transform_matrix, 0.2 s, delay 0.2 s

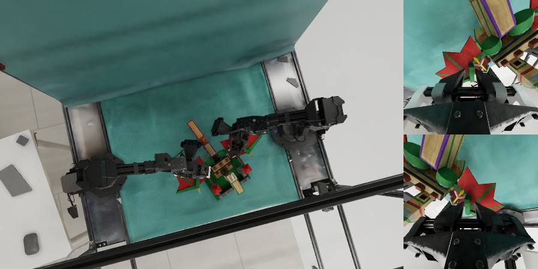R -30 -176 173, -32 0 -95, 79 -54 -27, 27. L -105 37 175, -25 -19 -95, -28 -92 25, 27. Camera -94 22 1495, 12 -4 -99, -24 -97 1
right matrix: 0.514 0.795 -0.323 -0.030 0.840 -0.542 0.002 -0.176 -0.173 -0.272 -0.946 0.173; gripper: 0.027
left matrix: 0.928 -0.282 -0.245 -0.105 -0.331 -0.925 -0.187 0.037 -0.174 0.254 -0.951 0.175; gripper: 0.027

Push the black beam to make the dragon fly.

right matrix: 0.515 0.795 -0.320 -0.020 0.844 -0.536 0.026 -0.172 -0.151 -0.284 -0.947 0.208; gripper: 0.028
left matrix: 0.928 -0.278 -0.248 -0.099 -0.331 -0.921 -0.207 0.041 -0.171 0.274 -0.946 0.210; gripper: 0.028
